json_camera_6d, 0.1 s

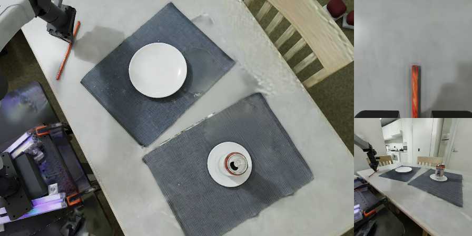R -376 -270 898, 7 -1 100, 97 25 -7, 6. Camera 836, -1 -20 -98
{"arm": {"position": [-0.376, -0.270, 0.898], "rotation": [0.249, -0.968, -0.030, 0.966, 0.250, -0.065], "gripper": 0.006}}

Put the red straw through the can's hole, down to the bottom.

{"arm": {"position": [-0.379, -0.268, 0.883], "rotation": [0.251, -0.968, -0.021, 0.966, 0.251, -0.060], "gripper": 0.000}}
